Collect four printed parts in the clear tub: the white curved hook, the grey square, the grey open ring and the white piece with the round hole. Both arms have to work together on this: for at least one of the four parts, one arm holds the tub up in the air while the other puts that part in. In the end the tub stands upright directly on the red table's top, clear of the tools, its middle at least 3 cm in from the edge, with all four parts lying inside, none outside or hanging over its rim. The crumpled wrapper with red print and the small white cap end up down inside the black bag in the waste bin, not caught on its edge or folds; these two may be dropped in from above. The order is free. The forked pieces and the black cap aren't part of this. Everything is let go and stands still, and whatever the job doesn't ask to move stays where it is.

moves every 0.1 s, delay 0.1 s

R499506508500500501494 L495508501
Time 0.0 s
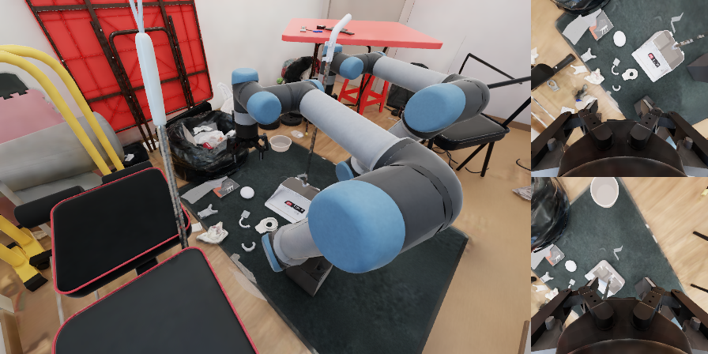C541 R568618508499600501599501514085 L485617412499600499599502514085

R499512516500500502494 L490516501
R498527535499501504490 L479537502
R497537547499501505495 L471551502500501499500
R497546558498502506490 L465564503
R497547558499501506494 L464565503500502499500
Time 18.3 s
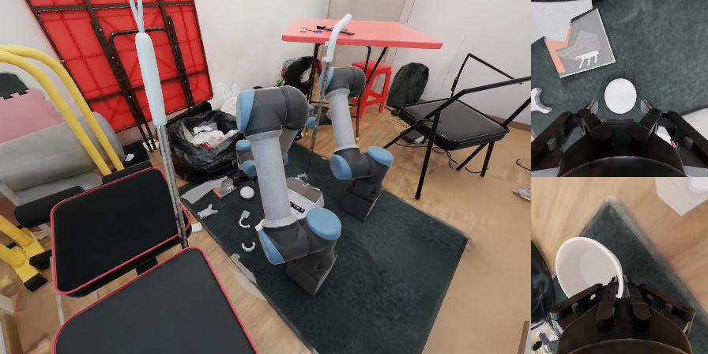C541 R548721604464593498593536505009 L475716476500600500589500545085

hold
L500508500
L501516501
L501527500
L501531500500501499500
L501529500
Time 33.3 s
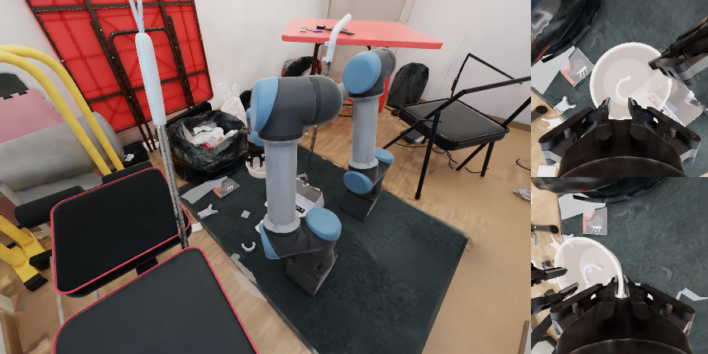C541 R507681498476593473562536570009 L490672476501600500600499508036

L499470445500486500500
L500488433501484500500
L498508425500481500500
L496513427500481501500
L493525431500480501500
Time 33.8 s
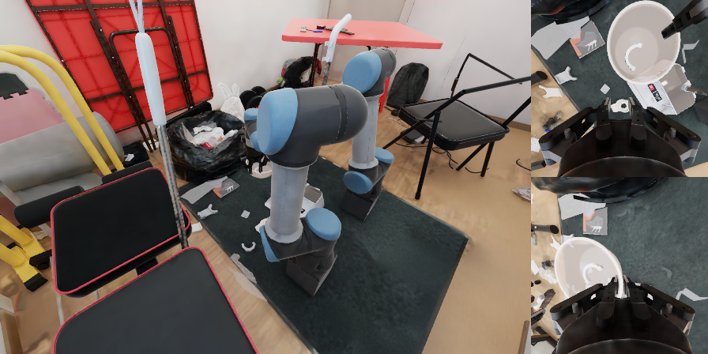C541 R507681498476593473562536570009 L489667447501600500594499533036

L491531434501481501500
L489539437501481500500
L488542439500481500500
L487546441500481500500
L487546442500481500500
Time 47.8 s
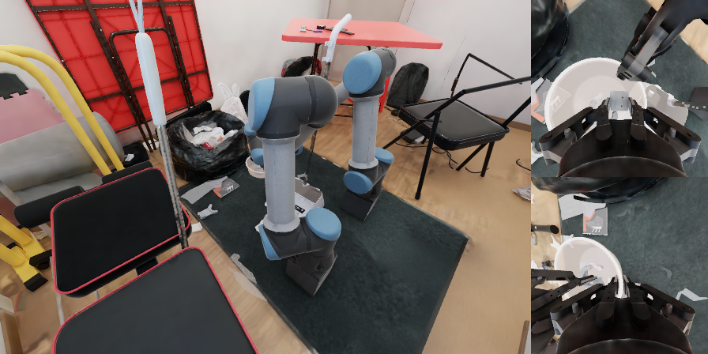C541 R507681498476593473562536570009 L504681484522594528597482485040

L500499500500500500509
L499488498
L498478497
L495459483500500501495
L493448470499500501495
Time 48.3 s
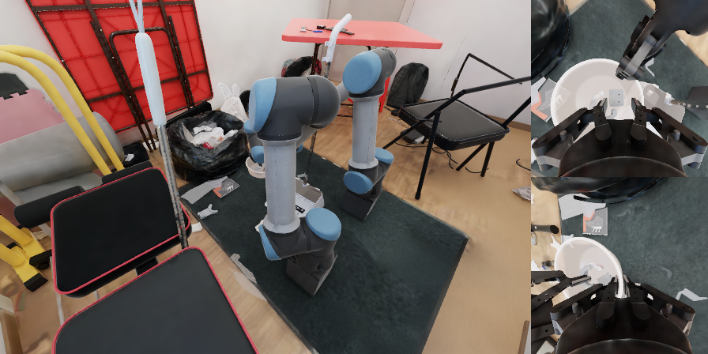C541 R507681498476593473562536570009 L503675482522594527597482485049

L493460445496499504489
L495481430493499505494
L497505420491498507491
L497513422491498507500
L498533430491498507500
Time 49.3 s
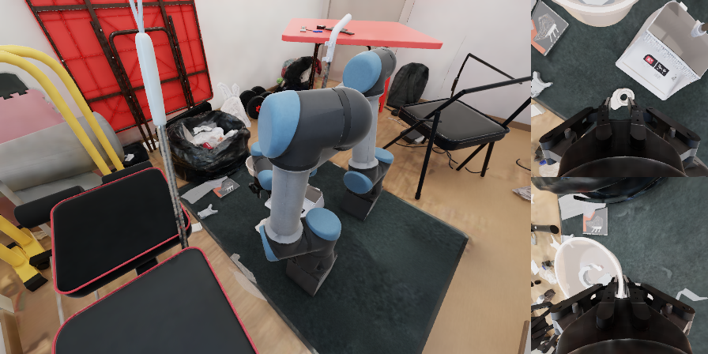C541 R507681498476593473562536570009 L500694429504600504600497492035

L500563480495499504500
L500559486
L500543494
L500531497
L500513500
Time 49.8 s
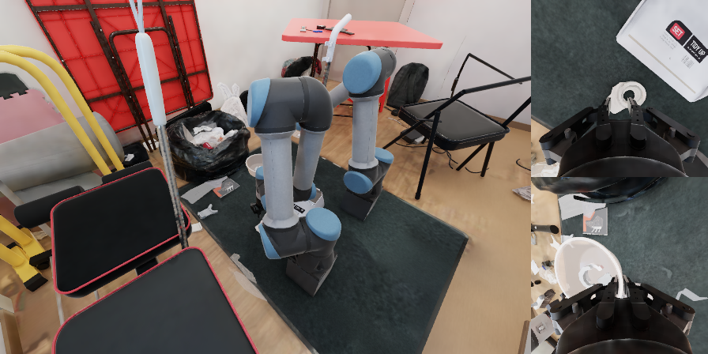C541 R507681498476593473562536570009 L501717423500600500600500493035

L500506500
hold
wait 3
L500507500500499500500
L500516499500498500500
L501521498500497500500
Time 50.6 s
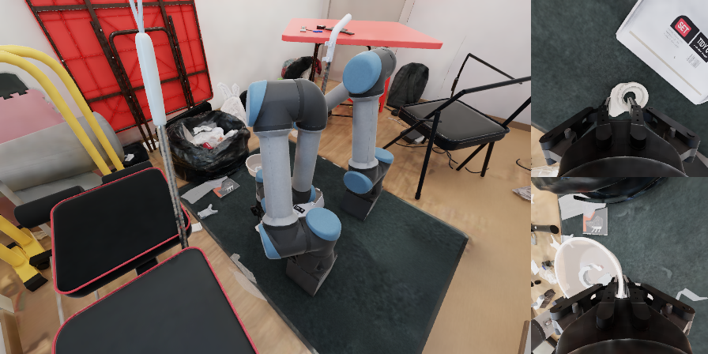C541 R507681498476593473562536570009 L501721423500600500600500494035

L501520499500497500500
L500511500500498500466
L500505500500499500466
L500499501500500500467
L500500501500500500481
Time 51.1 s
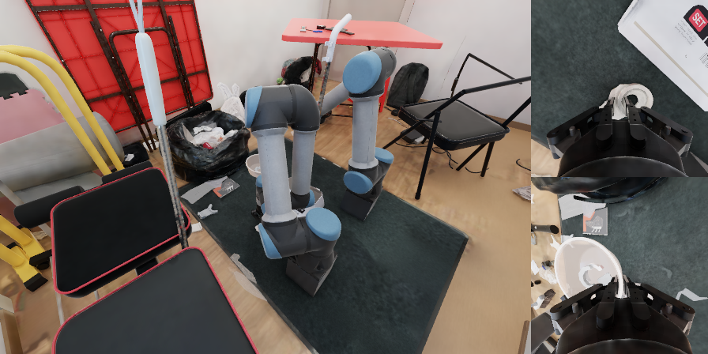C541 R507681498476593473562536570009 L501726422500600500600500497010

L500500501500500500490
L500500501501500500490
L500500501500500500490
hold
hold
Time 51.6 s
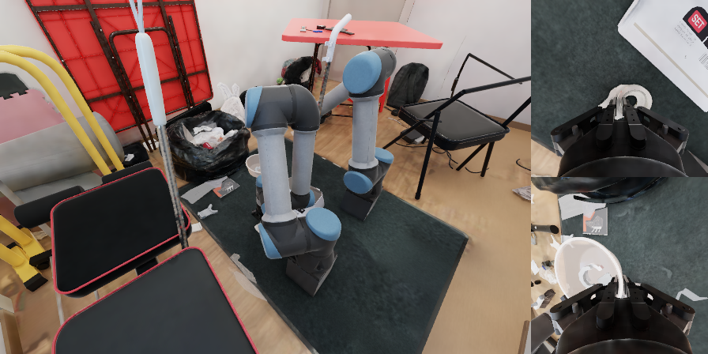C541 R507681498476593473562536570009 L501726423500600499600500497010

hold
hold
L500489500
L500479500
L499454504
L499438508
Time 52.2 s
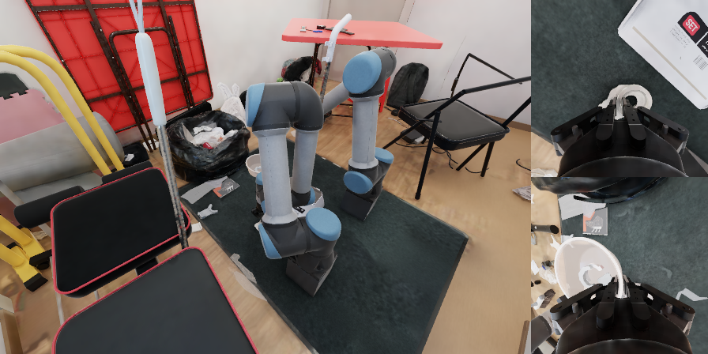C541 R507681498476593473562536570009 L501719423500600499600500497010

L499424517502505499490
L498424523504511499490
L498425530504514499490
L497427533504514499490
L496434543504514499490
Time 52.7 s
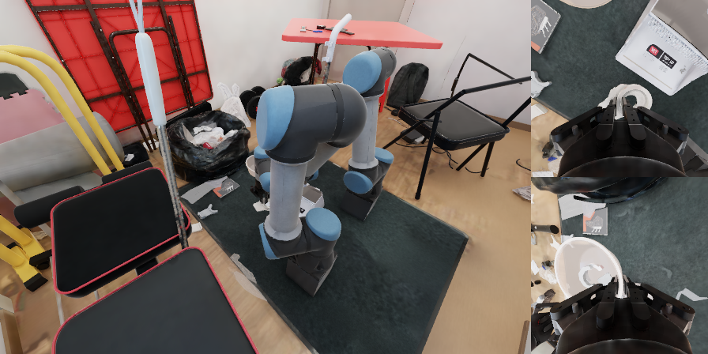C541 R507681498476593473562536570009 L500686433502600502598499483010

L494440551504515498490
L493454563504515498490
L492464570503515498490
L491481575503515499490
L490489577503515499490
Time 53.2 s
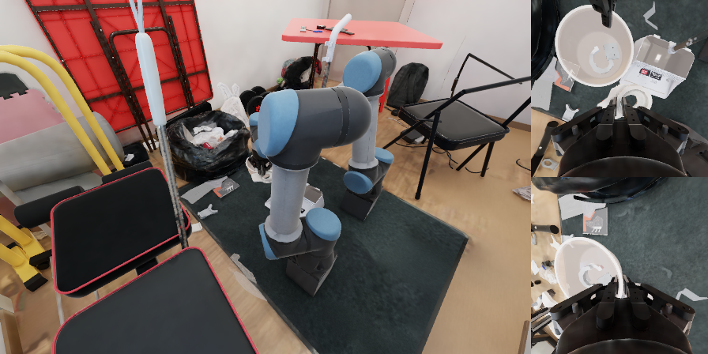C541 R507681498476593473562536570009 L497665461505600507592498460010

L491502572503513499490
L492506567503511499490
L496521542502506499490
L499531523
L501532506
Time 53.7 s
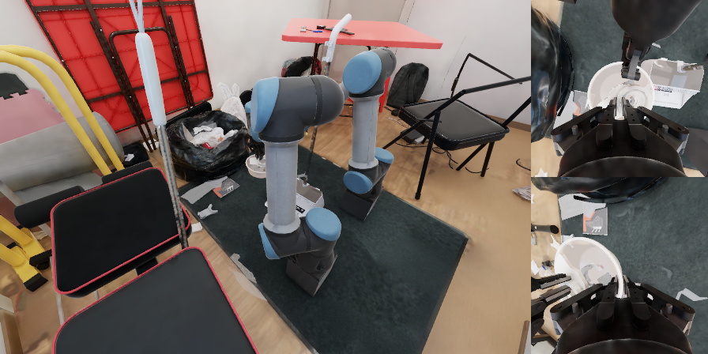C541 R507681498476593473562536570009 L494671485508599510585499447010

L501524503
L501512500
L501506499
hold
hold
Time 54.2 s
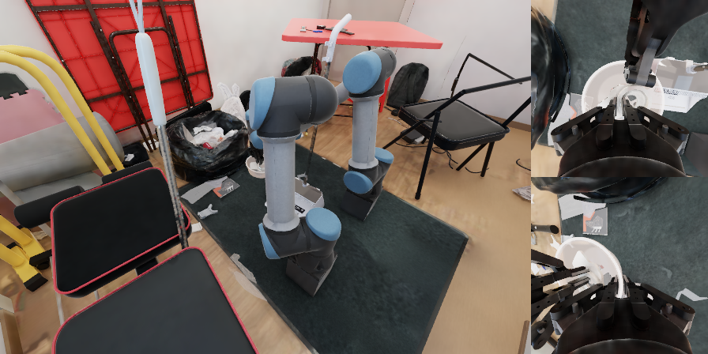C541 R507681498476593473562536570009 L494677486508599510585499447010

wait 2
L500501500499500500514
L500500500499500500514
L500500500500500500514
L500499501500500500506
L500489500
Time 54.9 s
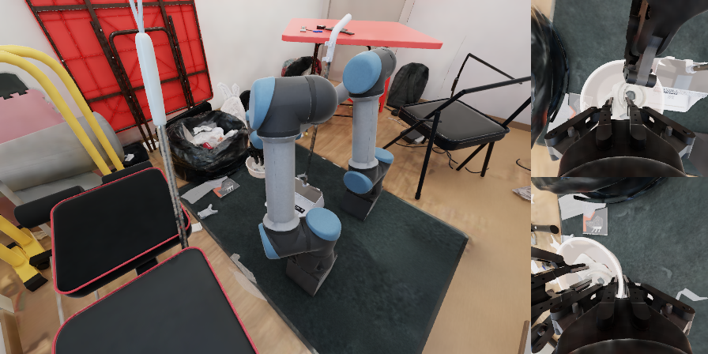C541 R507681498476593473562536570009 L494677486508599510585498447024

L499480500
L491465488
L483455478
R506493504500503500492 L470461459
R512485508500507500492 L463474450
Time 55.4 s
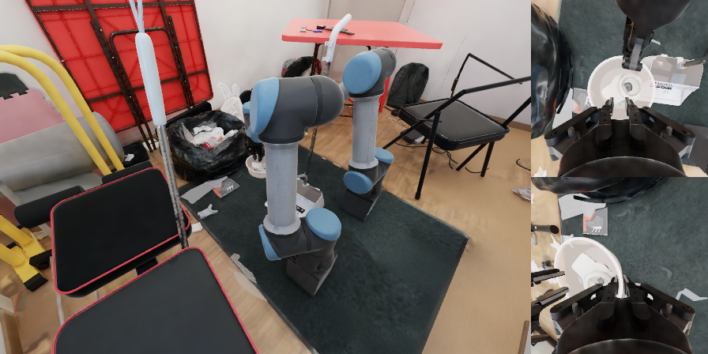C541 R507681498476593474563536569009 L489664479508599509585498447024

R527467519500515500492 L462486447
R537454526500521500492 L467488453
R546444532500525500492 L477492466
R546443532500525500492 L484495476
R546443532500525500492 L493497489
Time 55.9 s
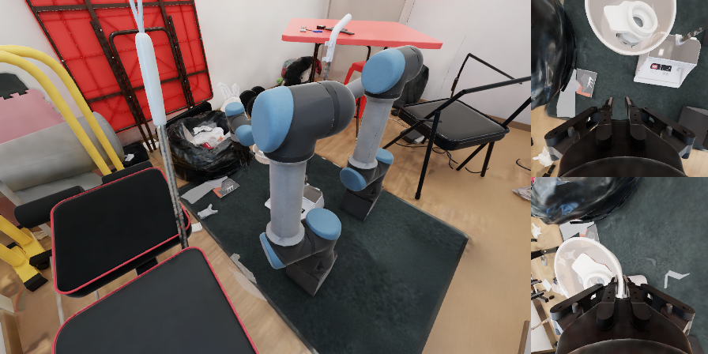C541 R523661510469593482581536547009 L476659460508599509585498447024

R547443532500526500492 L497498495
R547444532500526500492
R547443533500526500492
R546443534500526500492
R547442534501526500492
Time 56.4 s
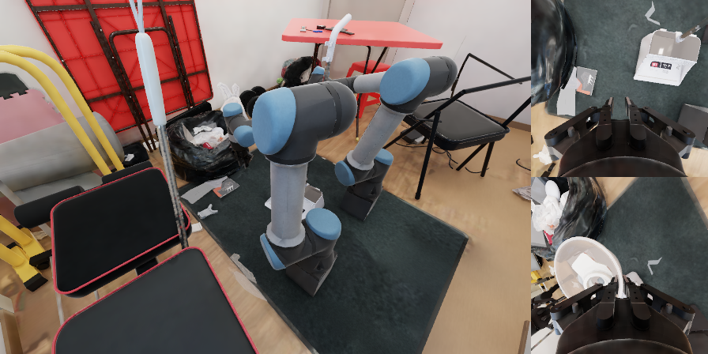C541 R545636524464593495593536511008 L475659459508599509585498447024

R547442533501526500492
R548442532501526500492
R548442530500527500492
R549442530500528499492
R550442528500530499492
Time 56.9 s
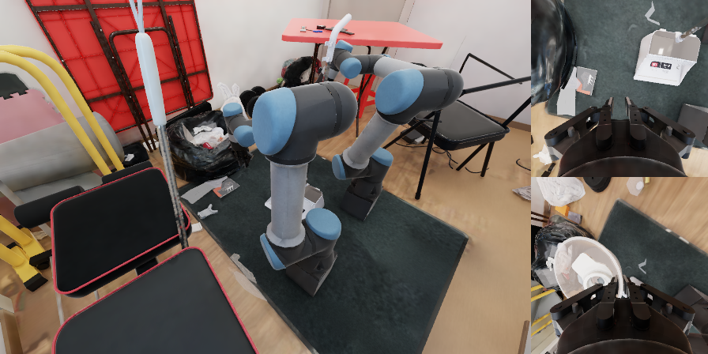C541 R566610538466593510589536472008 L475659459508599509585498447024

R551442527500530500492
R553442524501531500492
R553442523501532500492
R555442520501530499492
R555443517500527500492
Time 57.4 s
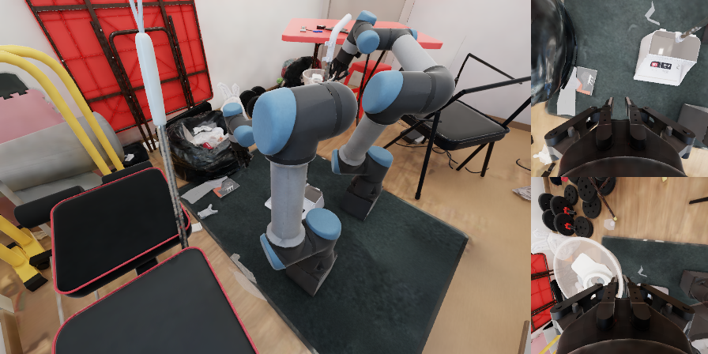C541 R590584549475593525566536433008 L475659459508599509585498447024

R557443513500523500492
R558444511500522500492
R560445507500522500492
R561447503500523500492
R562449497500524500492
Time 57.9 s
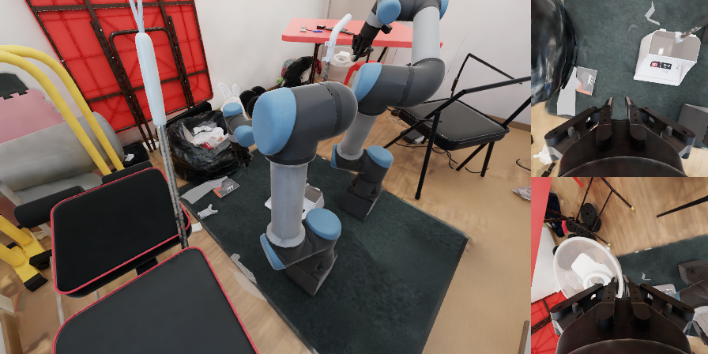C541 R616559553486593533538536415008 L475659459508599509585498447024

R562450492500525500492
R564451492500527500492
R564452494500528500492
R565455507500529500492
R564456517500529500492
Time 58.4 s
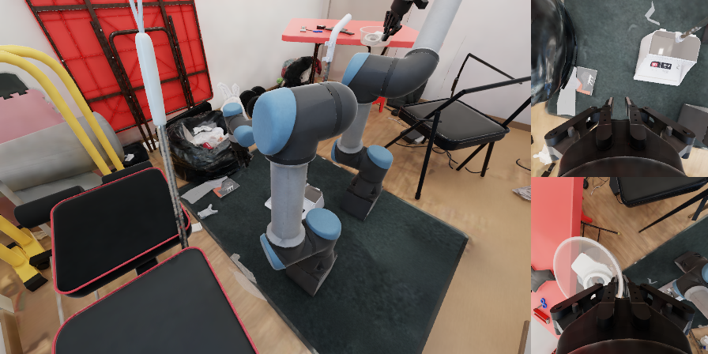C541 R644536551500593536500536407008 L475659459508599509585498447024

R554468541500519500492
R544478557500508500492
R528493573
R520499577
R512509571
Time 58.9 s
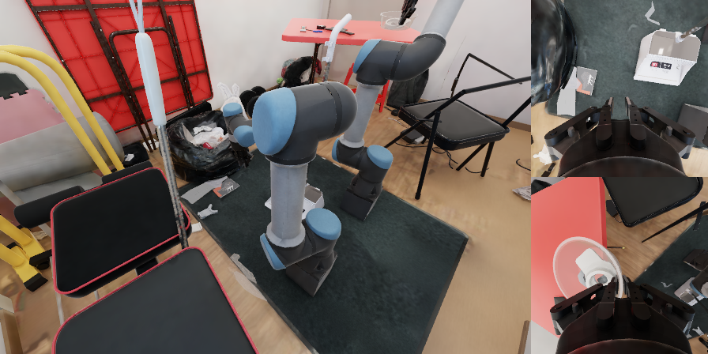C541 R663527576506593536484536408008 L475659459508599509585498447024

R511512562
R506521537
R503527519
R501526504
R500517502
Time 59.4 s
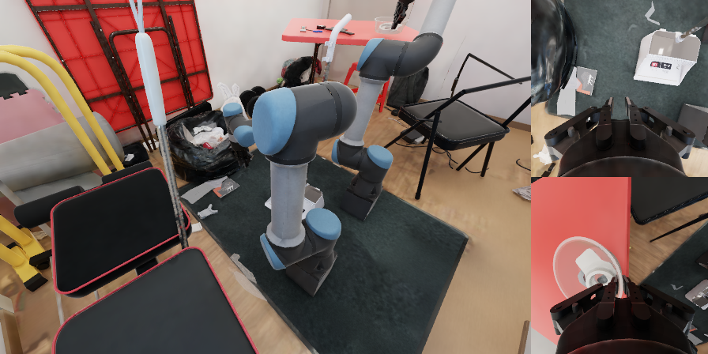C541 R666537592506593535484536408008 L475659459508599509585498447024

R499506501
R499502500
hold
hold
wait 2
R500499500500500499522
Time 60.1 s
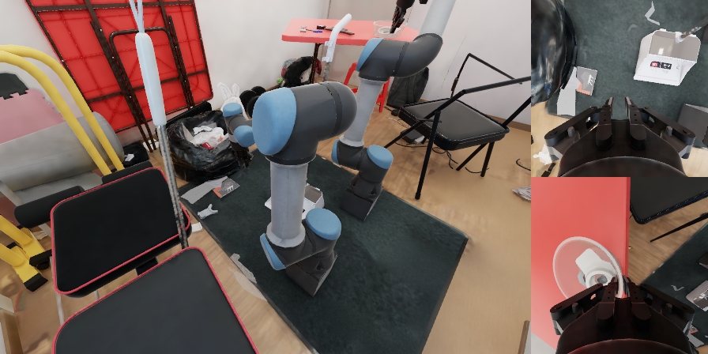C541 R666538592506593535484536408008 L475659459508599509585498447024

R500499500500500499522
R500499500500500500522
R499498500500500500511
R499489496
R499481493
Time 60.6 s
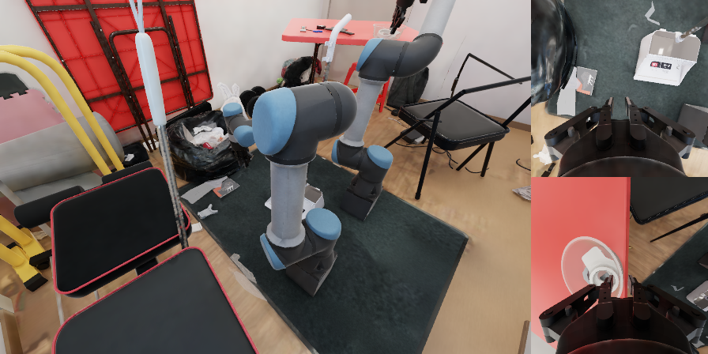C541 R665537591507593536484536408030 L475659459508599509585498447024

R496470473
R494466456
R492475442
R491487441
R492498454
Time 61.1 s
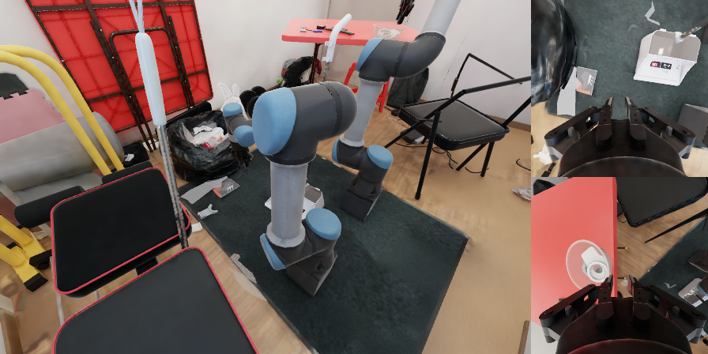C541 R662525573507593535484536408030 L475659459508599509585498447024

R495499469
R499501487
R500501494
hold
hold
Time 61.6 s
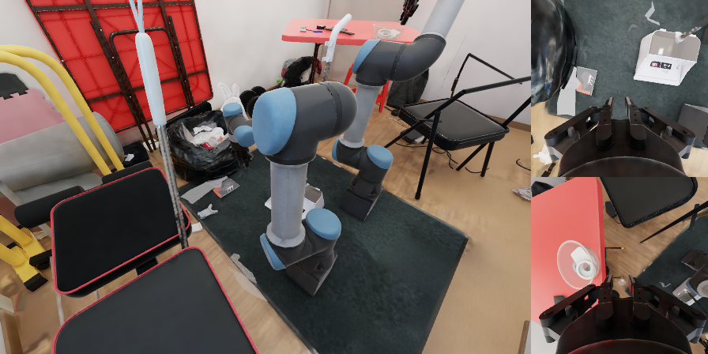C541 R661525565507593536484536408030 L475659459508599509585498447024

hold
hold
hold
hold
hold
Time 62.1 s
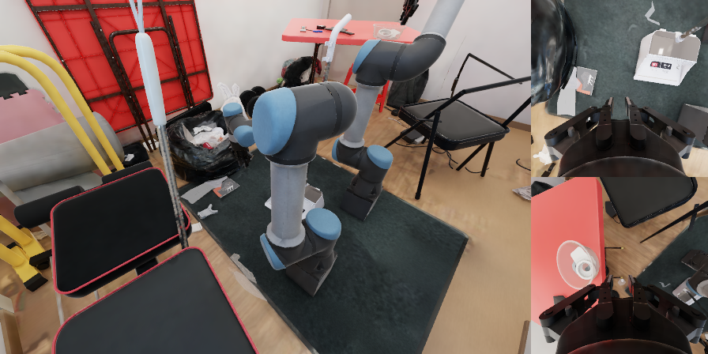C541 R661525565507593535484536408030 L475659459508599509585498447024

hold
hold
hold
hold
hold
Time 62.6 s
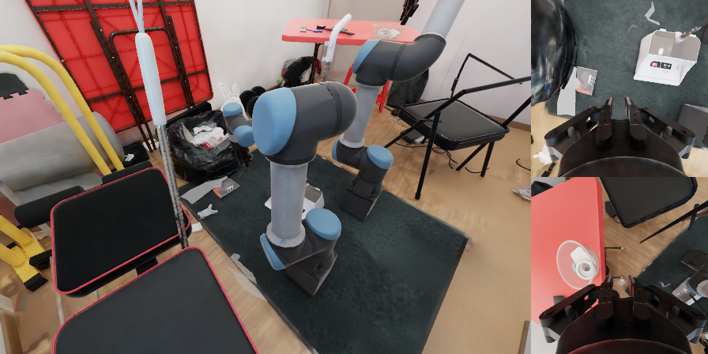C541 R661525565507593535484536408030 L475659459508599509585498447024

done
